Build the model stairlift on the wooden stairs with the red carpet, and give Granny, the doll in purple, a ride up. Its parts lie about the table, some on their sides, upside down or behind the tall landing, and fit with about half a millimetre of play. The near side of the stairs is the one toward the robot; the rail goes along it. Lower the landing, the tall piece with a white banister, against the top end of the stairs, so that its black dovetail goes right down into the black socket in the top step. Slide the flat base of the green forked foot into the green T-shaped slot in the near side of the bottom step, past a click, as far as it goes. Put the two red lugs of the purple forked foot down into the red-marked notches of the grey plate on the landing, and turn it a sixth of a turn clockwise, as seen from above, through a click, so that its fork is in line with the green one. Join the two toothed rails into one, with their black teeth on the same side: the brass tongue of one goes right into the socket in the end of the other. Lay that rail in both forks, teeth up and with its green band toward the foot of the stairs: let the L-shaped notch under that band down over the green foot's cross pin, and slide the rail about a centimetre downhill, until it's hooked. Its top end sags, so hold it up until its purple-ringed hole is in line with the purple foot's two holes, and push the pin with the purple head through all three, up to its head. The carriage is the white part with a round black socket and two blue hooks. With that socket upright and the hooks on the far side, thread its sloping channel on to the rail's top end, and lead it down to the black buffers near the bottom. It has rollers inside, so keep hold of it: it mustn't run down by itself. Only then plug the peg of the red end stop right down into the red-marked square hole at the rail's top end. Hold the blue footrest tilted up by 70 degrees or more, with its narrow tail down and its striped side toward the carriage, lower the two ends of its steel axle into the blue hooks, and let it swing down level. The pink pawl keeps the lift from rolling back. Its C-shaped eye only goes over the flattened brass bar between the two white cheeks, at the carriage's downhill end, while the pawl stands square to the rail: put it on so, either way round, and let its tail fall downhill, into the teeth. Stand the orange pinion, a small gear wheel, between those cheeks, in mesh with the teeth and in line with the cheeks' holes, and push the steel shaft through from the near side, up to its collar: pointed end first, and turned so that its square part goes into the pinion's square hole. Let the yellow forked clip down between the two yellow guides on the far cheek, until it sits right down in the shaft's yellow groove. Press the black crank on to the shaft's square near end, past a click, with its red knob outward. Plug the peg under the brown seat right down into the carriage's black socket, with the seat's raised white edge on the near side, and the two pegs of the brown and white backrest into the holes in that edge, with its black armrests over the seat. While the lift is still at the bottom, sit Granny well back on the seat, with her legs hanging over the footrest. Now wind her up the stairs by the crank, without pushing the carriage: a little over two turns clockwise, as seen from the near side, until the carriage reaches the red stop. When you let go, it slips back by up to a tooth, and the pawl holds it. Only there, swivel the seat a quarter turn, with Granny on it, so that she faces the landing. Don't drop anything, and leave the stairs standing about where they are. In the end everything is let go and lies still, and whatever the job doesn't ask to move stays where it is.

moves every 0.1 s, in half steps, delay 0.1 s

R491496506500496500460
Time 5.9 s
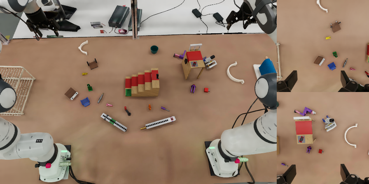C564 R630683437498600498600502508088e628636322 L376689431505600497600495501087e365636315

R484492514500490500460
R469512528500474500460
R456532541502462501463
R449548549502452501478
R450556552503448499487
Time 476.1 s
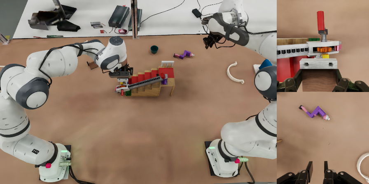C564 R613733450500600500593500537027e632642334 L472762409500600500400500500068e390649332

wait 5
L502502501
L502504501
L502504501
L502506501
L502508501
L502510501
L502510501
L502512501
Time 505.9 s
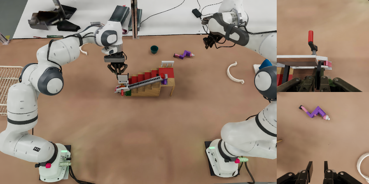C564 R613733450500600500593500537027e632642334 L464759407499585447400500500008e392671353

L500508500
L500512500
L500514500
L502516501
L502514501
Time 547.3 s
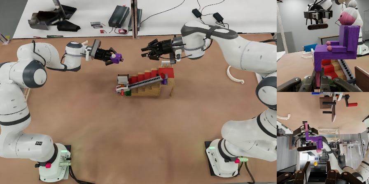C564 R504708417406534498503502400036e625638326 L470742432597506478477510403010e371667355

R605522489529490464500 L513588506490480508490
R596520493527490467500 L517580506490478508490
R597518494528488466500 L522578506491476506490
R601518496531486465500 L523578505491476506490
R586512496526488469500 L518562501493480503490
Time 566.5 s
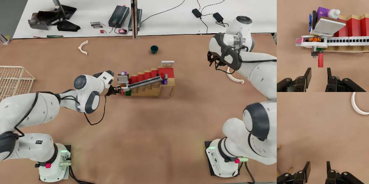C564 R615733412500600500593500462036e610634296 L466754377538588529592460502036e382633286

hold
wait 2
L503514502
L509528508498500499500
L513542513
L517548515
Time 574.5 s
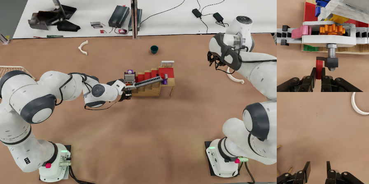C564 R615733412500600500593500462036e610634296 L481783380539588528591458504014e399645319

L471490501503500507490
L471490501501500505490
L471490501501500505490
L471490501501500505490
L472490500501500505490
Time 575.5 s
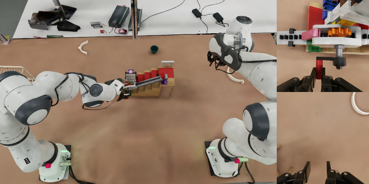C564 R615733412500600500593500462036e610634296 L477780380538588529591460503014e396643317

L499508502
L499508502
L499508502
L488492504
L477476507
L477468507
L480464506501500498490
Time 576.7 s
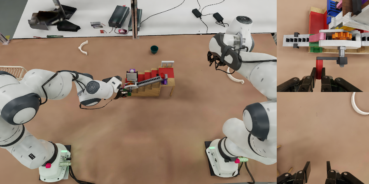C564 R615733412500600500593500462036e610634296 L474773380537588528592461502014e387639315

L516426508
L530416509
L544408508504498493490
L560408509504498493490
L574412510504500493490
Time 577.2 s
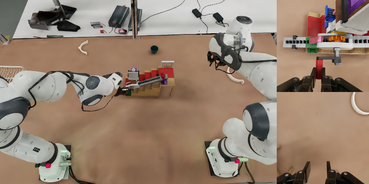C564 R615733412500600500593500462036e610634296 L476764380536589528592462503014e382636311

L590420510502500492490
L601426510502500492490
L614436508502498489490
L625444506502498489490
L630462506500498488490
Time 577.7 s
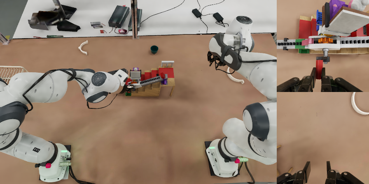C564 R615733412500600500593500462036e610634296 L484755380534589529593464502014e383636308

L636476508498498487490e540532569
L637490506498498485490e548538576
L638502504498498485490
L630514502496500484490
L619524500495500485490
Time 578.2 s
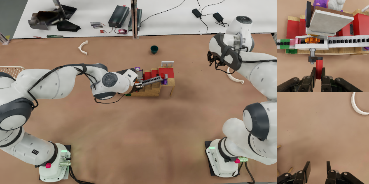C564 R615733412500600500593500462036e610634296 L497753380534589531593464501014e387638313

L605530501494500487490
L593536498493500489490
L579542497493500489490
L571546494494498491490
L561550492492498493490
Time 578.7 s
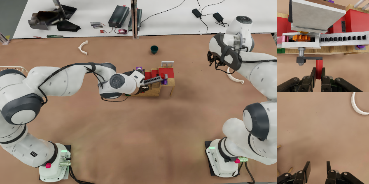C564 R615733412500600500593500462036e610634296 L506756380536588531593462501014e392642318

L552556492492498493490
L543560491491498495490
L534564490491496495490
L525568489490496497490
L518574490489496498490
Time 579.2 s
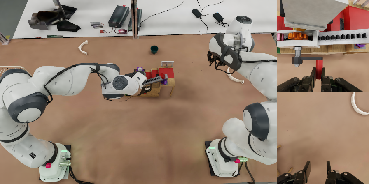C564 R615733412500600500593500462036e610634296 L509759380536588531592462500014e395644320

L506576490488494500490
L497580489488494500490
L487582490489494503490
L477584491488492504490
L467584492488492504490
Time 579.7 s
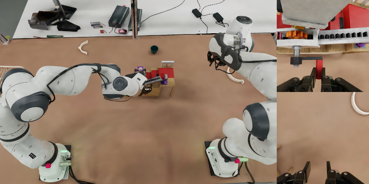C564 R615733412500600500593500462036e610634296 L510761380538587531592460499014e396645322

L458582493489490507490
L449580495489490507490
L441578497490490508490
L436574498490490508490
L427570500489488510490
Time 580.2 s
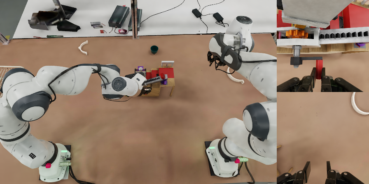C564 R615733412500600500593500462036e610634296 L510761380540586530591458498014e396645322

L423564503491488511490
L418558504491488511490
L425550504492488509490
L432544503492490509490
L433546502492490509490
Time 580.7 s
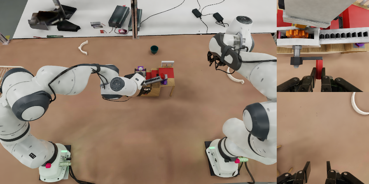C564 R615733412500600500593500462036e610634296 L510761380542586530590456498014e396645322

L435546503494490510490
L435546503494490510490
L435546503493490512490
L435546503493490512490
L435548503493490512490
L435548503493490512490
L435548503493490512490
L464510502492490509490
L495472501492492509490
L495474501492492509490
L495480501494492506490
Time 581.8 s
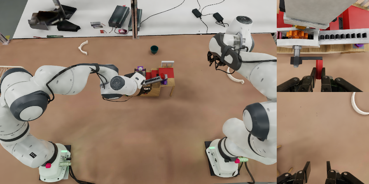C564 R615733412500600500593500462036e610634296 L509759380540587530591458500014e395644322

L516504493494496499490
L536524487491500495490
L537534485491500495490
L537540485491500495490
L536544487491498495490
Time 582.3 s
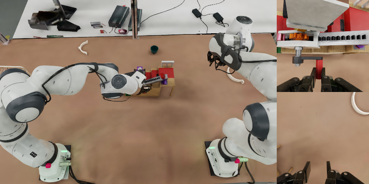C564 R615733412500600500593500462036e610634296 L508758380537588530592461501014e394643320

L536550487491498495490
L532556486490498497490
L529560487490496497490
L524564487489496498490
L520568486489496498490
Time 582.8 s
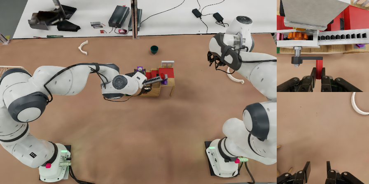C564 R615733412500600500593500462036e610634296 L509759380537588530592461500014e395644321

L513572487489494498490
L507576488488494500490
L500578488490494501490
L493580489489492503490
L485582491490492505490
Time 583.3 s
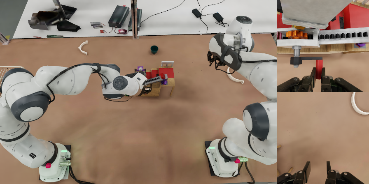C564 R615733412500600500593500462036e610634296 L510761380538587530592460499014e396645322

L477582491489492507490
L469584493489490507490
L461584495490490508490
L455584496490490508490
L447584498489490510490
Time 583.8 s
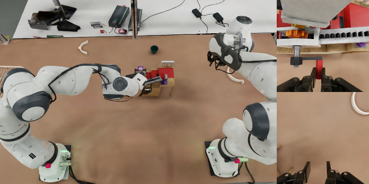C564 R615733412500600500593500462036e610634296 L510762380539587531592460499014e397645322

L439580500489488510490
L432578503491488511490
L427572505491488511490
L421568506491488511490
L416560507493488512490
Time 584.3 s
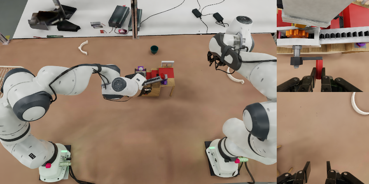C564 R615733412500600500593500462036e610634296 L510762380540586531591458498014e397645322

L411552512493488512490
L420546508494488510490
L429540506493490508490
L433540506492490509490
L433542506494490510490
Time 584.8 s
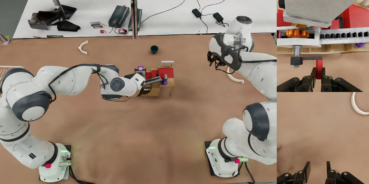C564 R615733412500600500593500462036e610634296 L510762380542586530590457498014e396645322

L433542506494490510490
L433542506494490510490
L433542506494490510490
L433542506494490510490
L433542506494490510490
L433542506494490510490
L465508504492490509490
L497472501492492509490
L497474501493492508490
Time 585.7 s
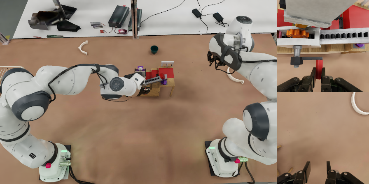C564 R615733412500600500593500462036e610634296 L509760380541586530590457499014e395645322

L497480501494494506490
L515508490493496500490
L533530480490500497490
L532538482490498497490
L532544482490498497490
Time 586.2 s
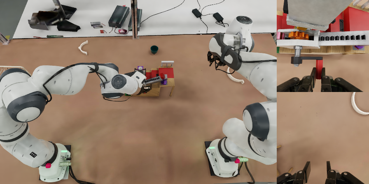C564 R615733412500600500593500462036e610634296 L509758380538588530592460501014e394644321

L528548484489498498490
L525550485491498499490
L520552486491498499490
L516556486493496500490
L513560487493496500490
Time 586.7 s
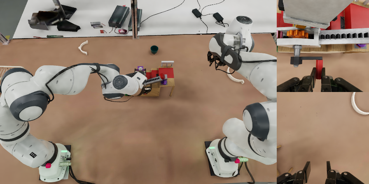C564 R615733412500600500593500462036e610634296 L509760380537588529592461500014e395645322

L508564486490494501490
L503568488490494501490
L497572489489492503490
L490576489489492503490
L482578491490490505490
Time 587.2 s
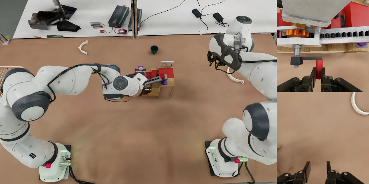C564 R615733412500600500593500462036e610634296 L510762380537588529592461499014e396645322

L475578492490490505490
L466578494490490508490
L458574496490488508490
L451572496492488509490
L446564500493486508490
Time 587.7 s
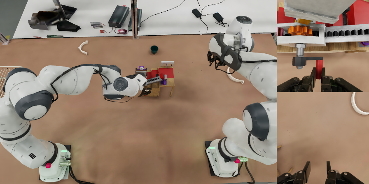C564 R615733412500600500593500462036e610634296 L509766380537588529593462499014e397646323

L445552502493486508490
L465526500496490500490
L468516499497490501490
L464512502497490501490
L462506505498490499490
